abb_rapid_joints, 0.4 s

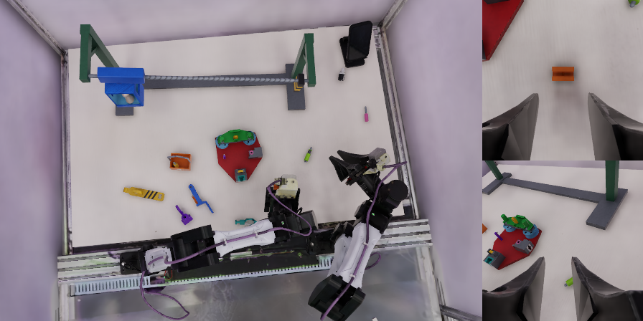R joints -38 40 17 15 -70 8, 250 -294 205, 85 53 -5, 50 -82 -26, 30. L joints -82 122 89 -38 -49 -66, 168 -126 65, 77 -10 -63, -13 -99 0, 50. Camera 40 21 1391, 19 -3 -98, -10 -99 1
T_ROB_R: MoveAbsJ [-38.2,40.5,17.3,15.4,-69.6,7.7], vmax, fine, tool0;
T_ROB_R: g_MoveTo 29.6;
T_ROB_L: MoveAbsJ [-81.7,121.5,88.5,-38.2,-48.8,-65.7], vmax, fine, tool0;
T_ROB_L: g_MoveTo 49.7;

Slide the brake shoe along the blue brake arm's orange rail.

T_ROB_R: g_MoveTo 29.1;
T_ROB_L: MoveAbsJ [-79.1,124.3,85.8,-30.0,-47.3,-62.4], vmax, fine, tool0;
T_ROB_L: g_MoveTo 43.8;
